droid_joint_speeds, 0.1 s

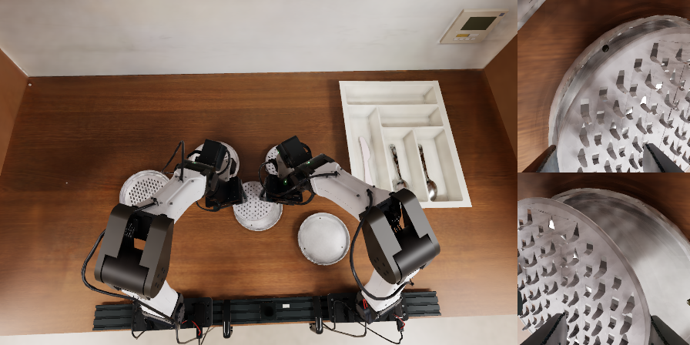R joints 28 108 64 -33 -26 31, 293 -7 54, -4 48 -87, -1 -87 -48, 41. L joints -19 102 58 -37 25 -23, 290 79 50, -2 -45 -89, 6 -89 45, 42. Camera 35 45 931, 36 -3 -93, -3 -100 2

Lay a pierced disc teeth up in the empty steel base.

[-0.03, -0.01, -0.15, 0.13, 0.00, -0.03, 0.56, -0.07, 0.04, -0.06, 0.17, -0.01, -0.09, 0.55]
